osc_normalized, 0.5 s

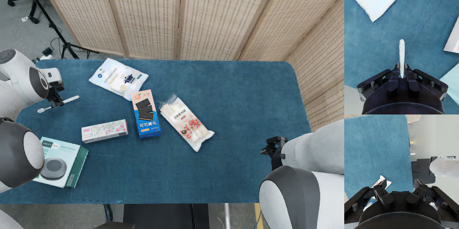R 333 -248 319, 0 2 -100, -100 1 0, 85. L 583 557 56, 2 0 -100, -86 -52 -2, 13. Camera 239 15 876, 38 2 -92, 11 -99 2

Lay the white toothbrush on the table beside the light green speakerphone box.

[0.000, 0.000, 0.000, 0.000, 0.000, 0.000, -1.00, -0.002, 0.001, -0.003, 0.002, 0.003, -0.001, 1.00]
